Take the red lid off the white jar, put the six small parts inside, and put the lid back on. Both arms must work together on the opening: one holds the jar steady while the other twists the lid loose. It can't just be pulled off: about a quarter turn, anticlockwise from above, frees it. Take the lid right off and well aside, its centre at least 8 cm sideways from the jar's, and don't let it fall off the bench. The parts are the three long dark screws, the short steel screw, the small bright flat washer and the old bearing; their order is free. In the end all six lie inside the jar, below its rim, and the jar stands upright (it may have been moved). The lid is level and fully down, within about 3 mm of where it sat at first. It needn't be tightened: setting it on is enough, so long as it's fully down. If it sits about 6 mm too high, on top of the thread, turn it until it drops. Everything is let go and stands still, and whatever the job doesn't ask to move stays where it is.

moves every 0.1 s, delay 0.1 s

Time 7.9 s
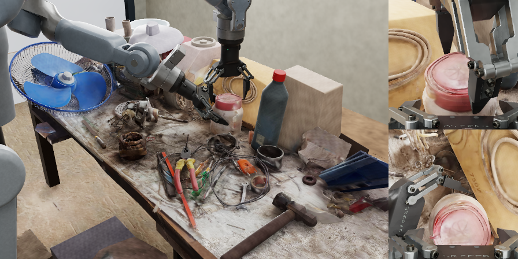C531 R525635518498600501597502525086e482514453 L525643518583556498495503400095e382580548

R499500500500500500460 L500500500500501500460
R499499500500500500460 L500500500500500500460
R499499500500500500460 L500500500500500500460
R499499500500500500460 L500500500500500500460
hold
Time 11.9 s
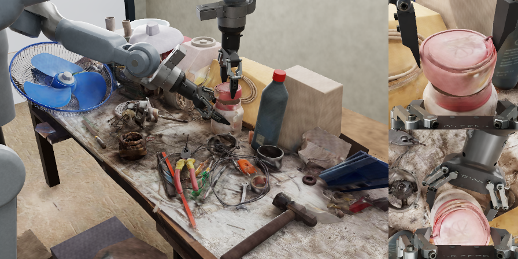C531 R525627518498600498478502598077e489518442 L525643518583556498495503400089e383580548

hold
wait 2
R499488492500503500490 L500499500
R498476483500505500490 L500497500
R497479474500509500490 L493494498
R493493469500512500490 L487490497
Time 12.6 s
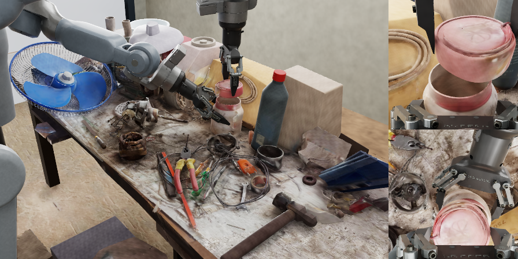C531 R526621512499600498487502599077e491513435 L524642518582557498495503400089e381580549

R491502464499512501490e511492463 L477491494
R491502466500511501490e509493464 L470492491
R493500480500506501490 L478496492
R492500480500506501490 L479495490
R493501473500510500490 L473494490
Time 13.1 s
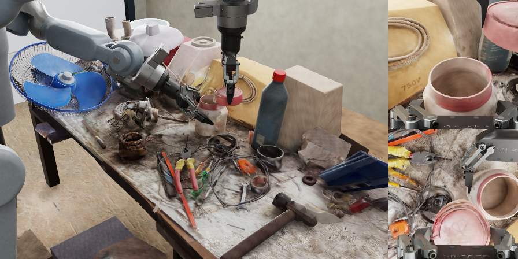C531 R523621498498600498505502600077e495509421 L512641516582557498495504400089e371580553

R496501477500508500490 L478497493
R493501479500507501490 L478496491
R494500474500510500490 L473493492
R497500477500507500490 L478497495
R495501478500507501490 L482497491
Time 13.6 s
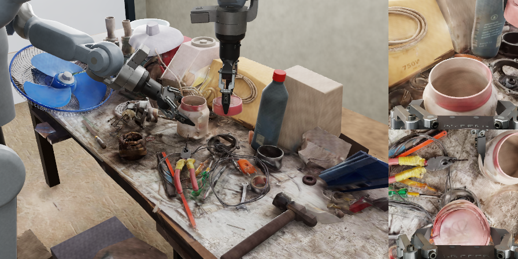C531 R522622486498600498520503598077e496506410 L499641514582558498495504400089e362581555

R497501472501511500490 L480496493
R500501464500513500490 L484502496
R499501465500513501490 L496502496
R501501466500512501490 L502500498
R504501465500511500490 L502501499
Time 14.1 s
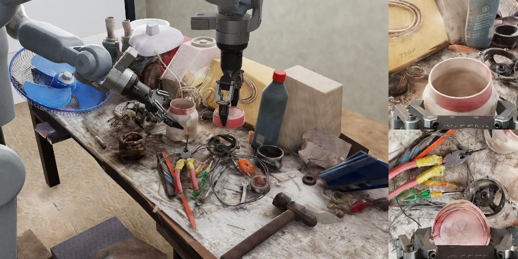C531 R522622470497600498539503592077e496505396 L493642512582557497495503400089e356581556

R506500466500509500490 L501501500500500500514
R508500467500508500490 L501500500500500500509
R511501467500507500490 L499499500500500500514
R512501467500507500490 L498497500500500500508
R512501472500506500490 L487488501500500500505
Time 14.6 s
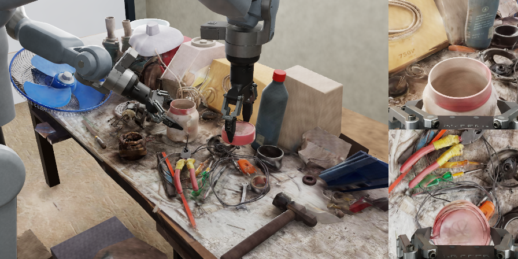C531 R527623451497600499554503584077e493506380 L492643511582557497494503400102e354580557

R511500477500505500490 L477478502
R511499480501504500490 L475473501
R514500478501505500490e496507482 L476471498
R515500476500506500490 L475472499501502500500
R513500481500505500490 L479475499
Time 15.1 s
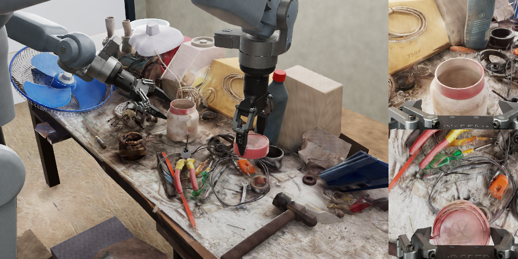C531 R533624439497600499562503579077e491509371 L480632513581558497494504400103e346574561

R514500478500505500490 L484479499507506503500
R517500473500506500490 L485483498512510506500
R520500468500507500490 L487481500514512506500
R520500469500507500490 L486483500513512507500e508465514
R520500469500507499490 L485485503513512507500e508461514
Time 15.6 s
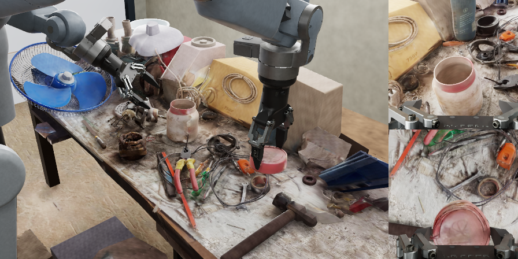C531 R539624428496600499569503573077e489511365 L472625513575566496479519404103e343565565

R520500469500507499490 L484486506514512506500
R520500469500507500490 L485491506513513507500
R521500469500508500490 L487493505512514507500e515442510
R520503469500509500490 L490493509512514506500
R518506469500509500490 L489496508511515506500
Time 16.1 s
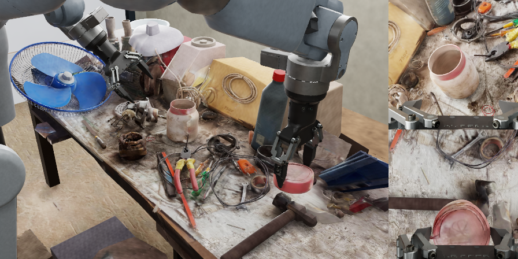C531 R549624413497600499577503563077e487514360 L465620515565576495454534418103e348542570

R516514471500509500490 L489498508510515507500
R515520474500509500490 L489498511511515507500e512456498
R510529482500509500490 L489498512511514507500e513456496
R506533489500508500490 L489498512511514507500
R502535495500508500490 L489499512510515507500
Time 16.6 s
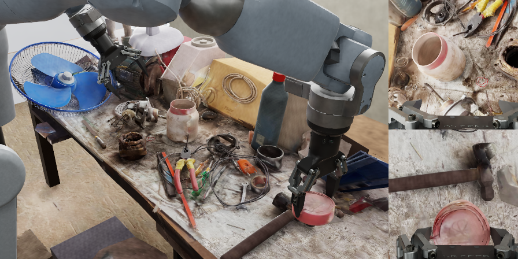C531 R556634401497600500586502551077e488517360 L458620519553585494429540441103e354521570

R502535498500508500490 L489500511510515507500
R500530499499505500490 L489500512511514506500e517457487
R500524499499503500490 L488500511510515507500e520454484
R501518500 L486499514509516507488
R501515500 L487499515508516507488
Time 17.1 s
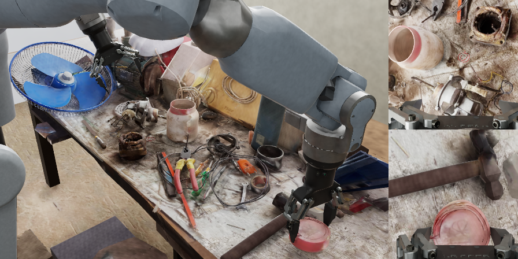C531 R556650400497600500591503542077e491522366 L451620524539592497411536474101e361503564

R501514501 L484500514506516507472
R501515501 L485500513505517507478
R501509500500500500514 L484501515505516508466e505481490
R501502501500500500513 L485500514505517508477e507483490
R501499502501500500512 L486501514505517507466
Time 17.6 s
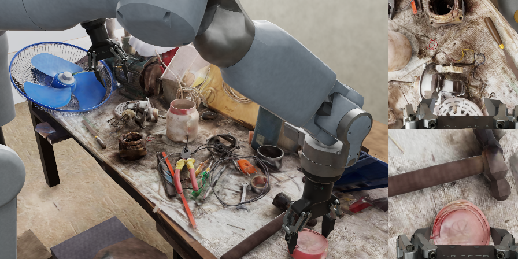C531 R556655400497600500591503542086e493525368 L443620530524597496403524507057e364493559

R501499502 L486504513505516507477
L487507510504517508466
L490508509504517508477
L492520509503514507485
L492530507502511505495
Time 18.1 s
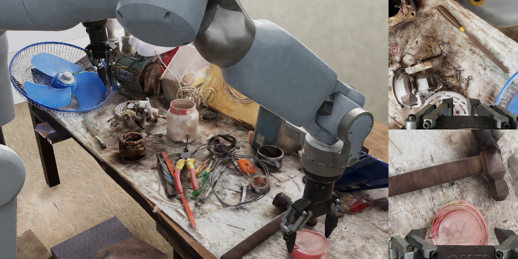C531 R556655400497600500591503542090e493525368 L438624534511599498407511534018e369490556

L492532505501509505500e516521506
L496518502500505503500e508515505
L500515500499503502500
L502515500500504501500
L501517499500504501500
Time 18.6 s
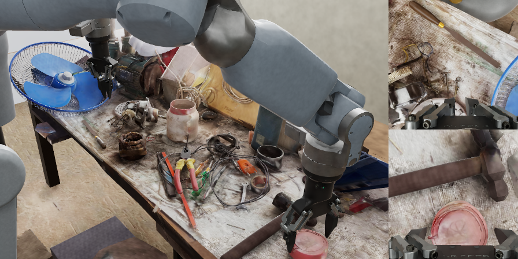C531 R556655400497600501591503542090e493525368 L436635536504600498411505545015e376497558

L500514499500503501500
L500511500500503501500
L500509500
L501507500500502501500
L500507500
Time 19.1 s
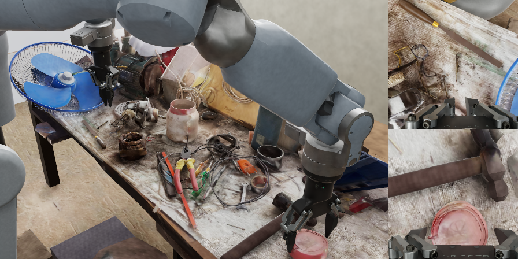C531 R556655400497600501591503542090e493525368 L436641536503600498413503550015e380501557

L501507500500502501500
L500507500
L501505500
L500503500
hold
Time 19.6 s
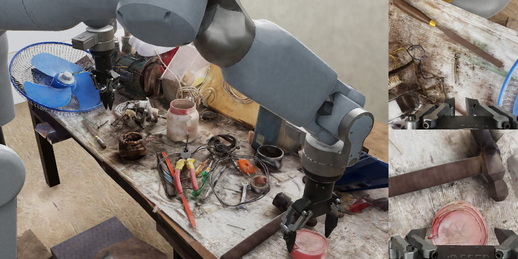C531 R556655400497600501591503542090e493525368 L436643536501600498414502551015e382502557

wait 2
L499501497
L498502494
L497502493
L497502492
L497502492
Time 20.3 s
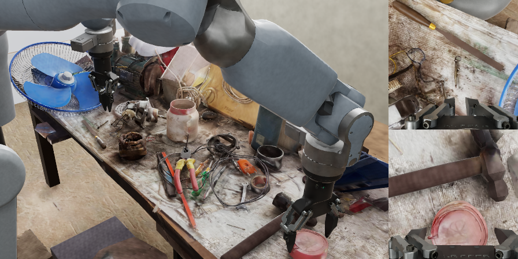C531 R556655400497600501591503542090e493525368 L435644535501600499414502551015e383503557

L498502492
L498502492
L498502492
L497502492
L497502492
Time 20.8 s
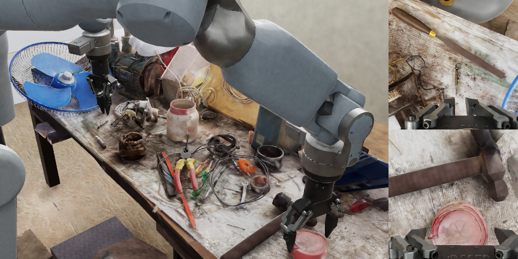C531 R556655400497600501591503542090e493525368 L433645532501600499414502551015e384503557

L497502491
L498501492499501500500
L498501492
L498502492
L497502492
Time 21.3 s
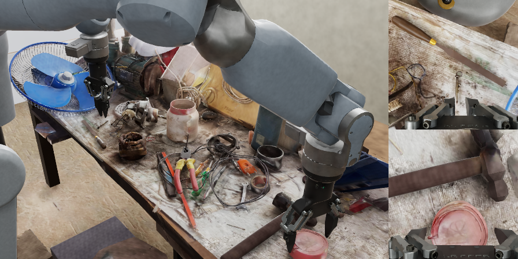C531 R556655400497600501591503542090e493525368 L432646529501600498414502552015e384504557

L498503493
L499505494
L499505495
L500506497
L500506499
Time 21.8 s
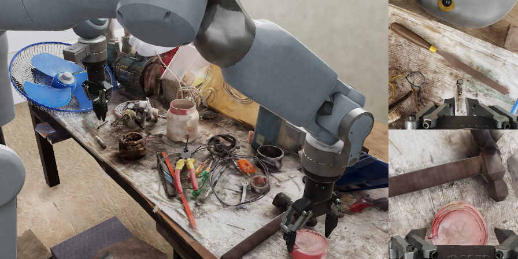C531 R556655400497600501591503542090e493525368 L431648527501600498415502552015e385505557

L500506500
L501505500
L501504500
L501504500
L501504501
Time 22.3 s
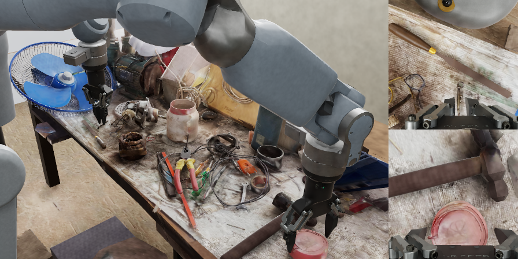C531 R556655400497600501591503542090e493525368 L431651527501600498415502552015e386507557

L500504500
L500504500
L500505500
L500500500
hold
L500499500
L500498500
hold
L499500500500500500494
L499501500500500500494
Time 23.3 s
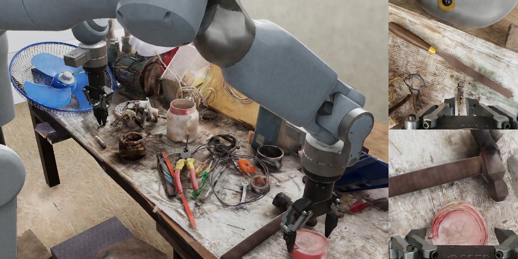C531 R556655400497600501591503542090e493525368 L432652527501600498415502552014e387508557

L499501500500500500487
L500501499500500500491
hold
hold
hold
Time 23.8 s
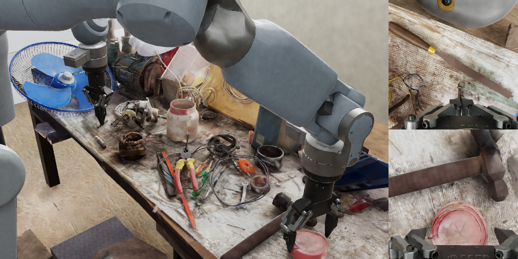C531 R556655400497600501591503542090e492524368 L431652527501600498415502552003e386506557

hold
R500478500 L500477500
R500455500 L500454500
R501452511502496501500 L506439499500499499498
R499463519503491502500 L506440497e469469499
R498480526503489503500 L513453496500499499498e480481499
R499490532503489503500 L521465494
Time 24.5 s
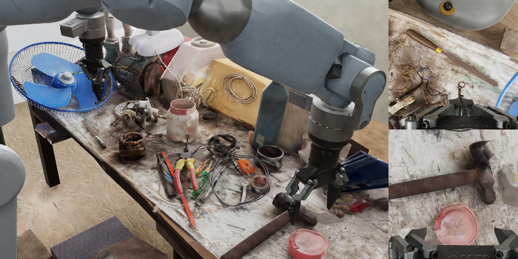C531 R555637406493600503586504551090e491519365 L433627526501600498413502550003e378494555

R499498521501493502500 L516481496
R500500520501495502500 L523487497500498499498
R498501527502493502500 L527490494500497501498
R499500536503491502500 L537492493500498500498
R498500534502492503500 L537496494500498499498
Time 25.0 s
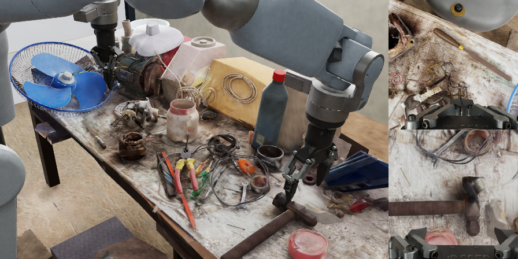C531 R555636420488599506578505563090e494519374 L445621523501600498412502548003e382493552

R498501532502492503483 L536499494500497499498
R499500534503492502483 L537498493e522517496
R499501533503492502469 L537499493500498500498e521521498
R499501534503492502478 L537499492500497500498
R499502533503491502463 L538499492500497499498
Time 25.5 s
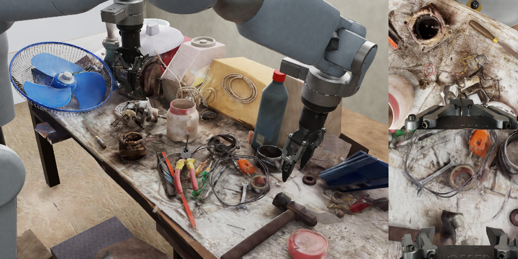C531 R554636436483598508569506573064e498521385 L461621519501600498411501545003e393499549

R499504533503491502473 L538499493500497499498
R499512529503492502473 L537500494500496500498e520525495
R500519525503492502486 L537500493500497499498e519529496
R501514512501496501492 L523500495
R502516504501498500500 L520499496500498500498
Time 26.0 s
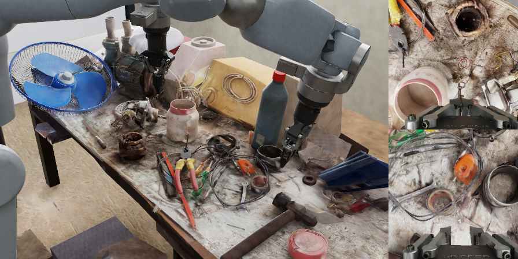C531 R553641451478597511556504582024e500527398 L478621515502600498409502541003e404508545

R502519500501497501500 L521499497
R499523499501497501500 L524500494499498499498e512520495
R501513500 L514499499e504519503
R501504499 L510500498
L511499498
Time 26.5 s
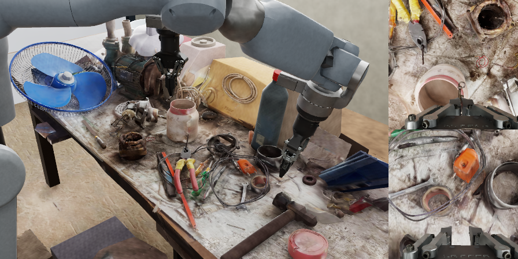C531 R553648451477597512554503584022e500532402 L486622513502600498408502538003e408515543

L512499497500499500498
L510499498
L508499499e504511499
L507499499e502512500
L506500498
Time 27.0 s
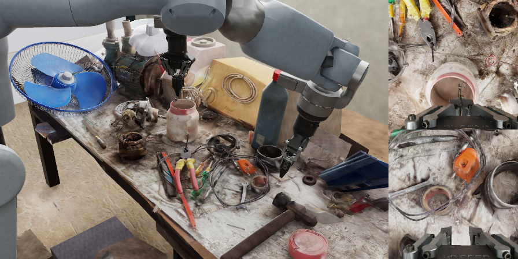C531 R553648451477597512554503584022e500532402 L490622512502600498407502537003e411518540

L507499499
L506499498500499500498
L504499499
L501499500
hold
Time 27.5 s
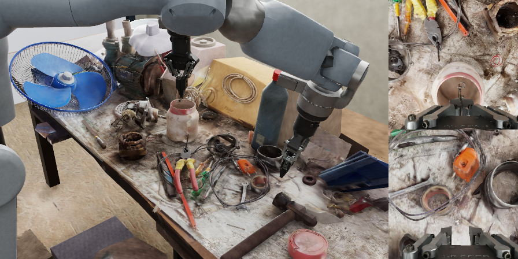C531 R553648451477597512554503584022e500532402 L493622512502600498407502536003e413521539

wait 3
L501509501
L502521503
L501529502
L500527501
L500521500e501522501
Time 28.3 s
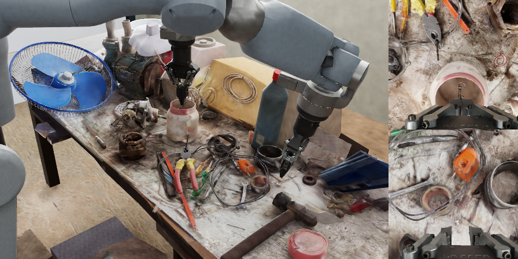C531 R553648451477597512554503584022e500532402 L493630512502600498407502536003e414524539

L500512501e499518503
L500510499
L501510501
L501511500
L500510500
